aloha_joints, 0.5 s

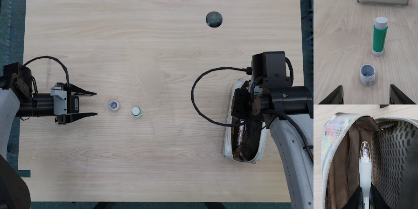R joints 3 109 87 -64 0 12, 370 -215 93, 6 0 -100, -17 -99 -1, 10. L joints 15 130 88 -71 63 115, 380 180 67, 6 -90 -42, -100 -7 0, 49. Camera 300 3 860, 10 1 -100, 0 -100 -1
[0.270, 2.266, 1.537, -1.241, 1.094, 2.015, 0.50, 0.047, 1.900, 1.513, -1.122, 0.003, 0.211, 0.10]

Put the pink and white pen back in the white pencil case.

[0.270, 2.266, 1.537, -1.241, 1.094, 2.015, 0.51, 0.050, 1.939, 1.431, -1.032, 0.002, 0.218, 0.04]
